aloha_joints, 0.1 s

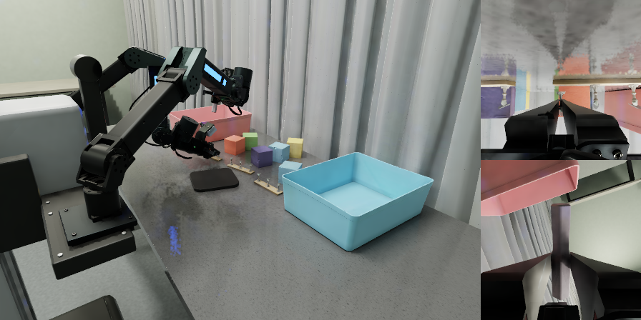R joints 28 153 125 7 -56 -1, 513 184 233, 8 98 -19, -94 14 30, 20. L joints -22 145 54 63 -25 -13, 476 132 33, 89 8 -46, -8 100 0, 5. Camera -80 -836 470, 52 76 -39, 82 -57 -1
[-0.390, 2.535, 0.938, 1.093, -0.429, -0.226, 0.06, 0.484, 2.664, 2.190, 0.127, -0.971, -0.012, 0.24]

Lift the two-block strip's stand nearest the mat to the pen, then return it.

[-0.363, 2.404, 0.871, 1.032, -0.372, -0.218, 0.00, 0.484, 2.664, 2.190, 0.127, -0.971, -0.012, 0.00]
